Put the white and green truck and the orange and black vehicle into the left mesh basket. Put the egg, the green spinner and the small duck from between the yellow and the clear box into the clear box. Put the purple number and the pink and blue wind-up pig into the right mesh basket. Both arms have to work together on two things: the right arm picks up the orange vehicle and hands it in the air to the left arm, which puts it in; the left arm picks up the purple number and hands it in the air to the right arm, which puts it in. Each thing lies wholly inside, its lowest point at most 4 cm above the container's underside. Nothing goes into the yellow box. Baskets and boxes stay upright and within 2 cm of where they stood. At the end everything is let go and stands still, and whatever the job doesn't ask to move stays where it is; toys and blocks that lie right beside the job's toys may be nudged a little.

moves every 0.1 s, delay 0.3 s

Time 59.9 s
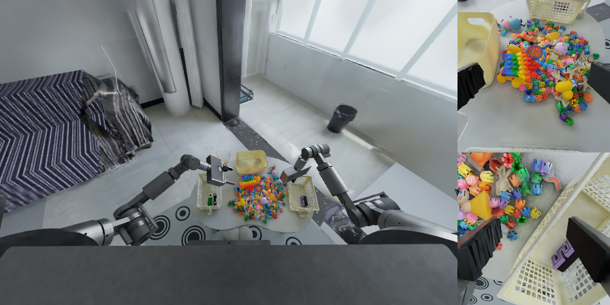C550 R595722373500600501594500535057e630655301 L508699371576564508511499401092e402651299 E500550

R462516522500529500493
R468533518500522500495
R483530508499511501500
R495521501
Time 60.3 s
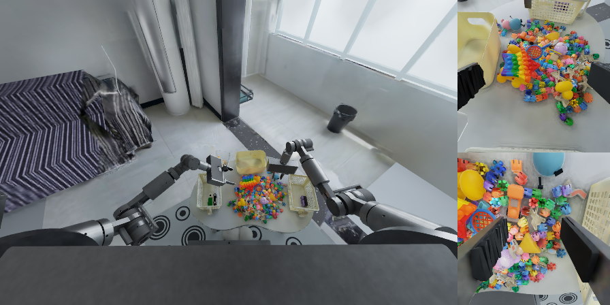C550 R578724384501600501598499482046e611649309 L508699371576564508511499401092e402651299 E500550

R500511500
R500503500
hold
hold
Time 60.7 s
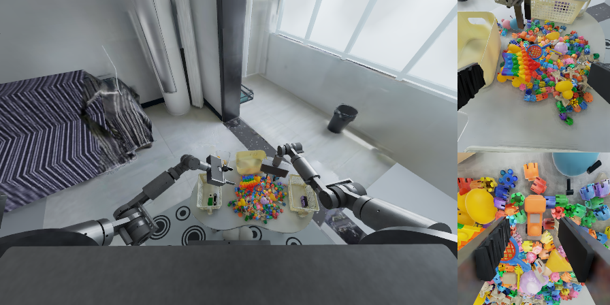C550 R572735387500600500595500468044e604645314 L508699371576564508511499401092e402651299 E500550

hold
R500510500500501499500
R501520500
R500524500500501500500
R500526500
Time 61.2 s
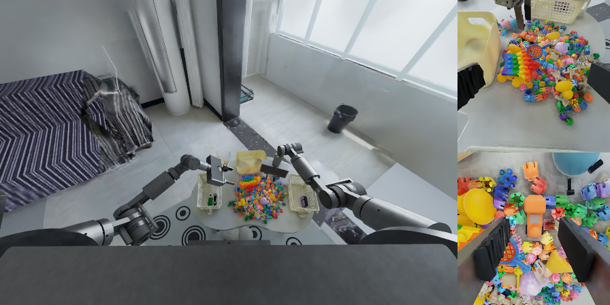C550 R572737387501600500594499467043e604644315 L508699371576564508511499401092e402651299 E500550

R500520500
R500513500
R500507500500500500466
R500502500500500500466
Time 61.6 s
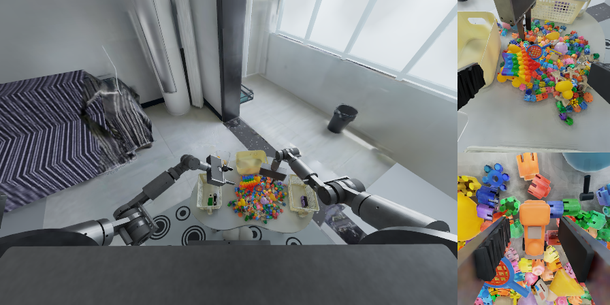C550 R572746387501600500594500466043e603642317 L508699371576564508511499401092e402651299 E500550

R500500500500500500483
R500500500500500500483
R500500500500500500483
hold
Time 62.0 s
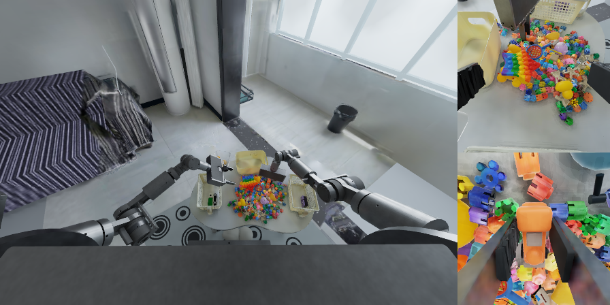C550 R572748387501600500594500466027e602641318 L508699371576564508511499401092e402651299 E500550

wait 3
R500491500
R500483500 L500501500
R500465499 L501501501
R500449499 L502501501
R483449497502496508490 L502501500
R466453494503492516490 L503502500
R452467490503489523490 L503503500
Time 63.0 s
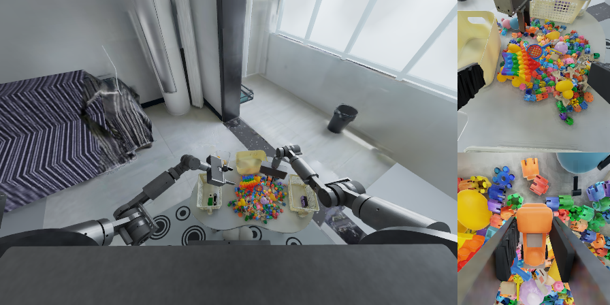C550 R572736387501600500594499467027e603644314 L508699371576564508511499401092e403651299 E500550

R442479488503487529490 L504502500
R440483486503486530490 L504502500501501499500
R440483486503486529490 L503502501
R443484487503487528490 L502502501
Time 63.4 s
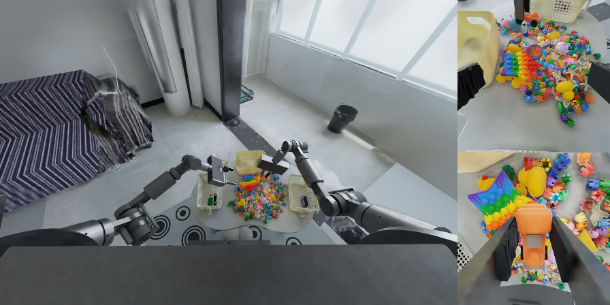C550 R554719384472596502594528481027e604649307 L509700371576564508511499401092e404650299 E500550

R445484488503488527490 L502501500
R461489491502491518490
R477492495501495511490 L501501500
R489496498500498505490
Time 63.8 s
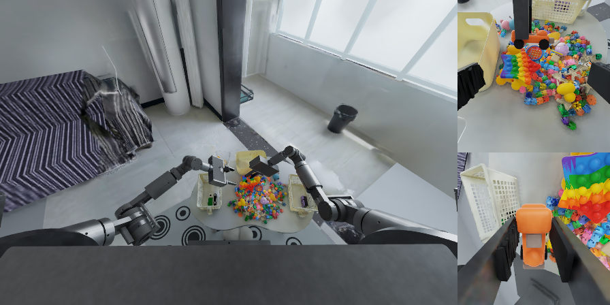C550 R529711378434575496575566502027e601650304 L510701372577564508511500401092e404650300 E500550

R497499500
hold
hold
hold
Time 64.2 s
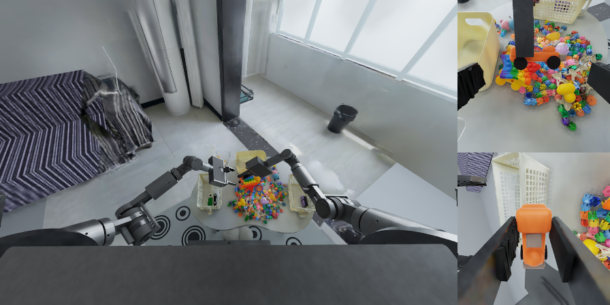C550 R520708376424565492565576507027e599648305 L510702372577564508511500401092e405650300 E500550

L507505500499499500500
L513511500
L519515500
L522518500
L520515501
L516512501
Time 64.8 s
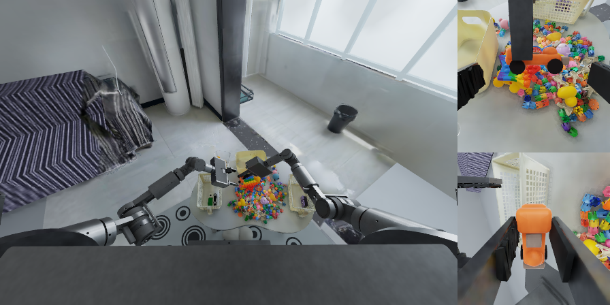C550 R520708376424565492565576507027e599648305 L514705372577564508512499401092e408648300 E500550

L508505501500499500460
L502500500499499500460
L500501499499500500482
L500501500500500500482
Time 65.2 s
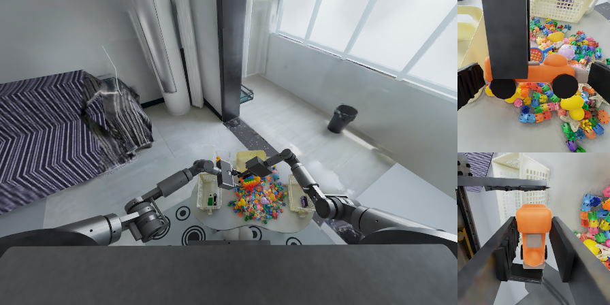C550 R520708376424565492565576507027e599648305 L522711372577564508512499401081e415644303 E500550

L500500500500500500482
hold
hold
hold
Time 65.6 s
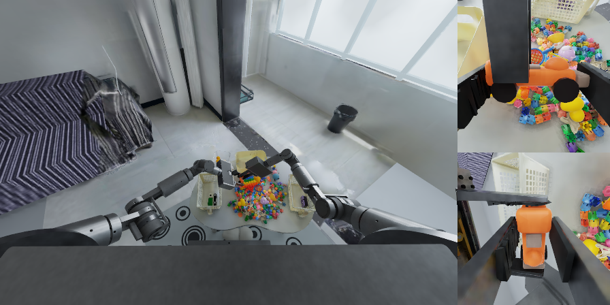C550 R520708376424565492565576507027e599648305 L522711372577564508512499401069e416644303 E500550

hold
R501500500500500500522
R501500500500500500522
R505497500500500500509
R509493501
R518485502 L491503500500500503490
R526479503 L482505500500500506490
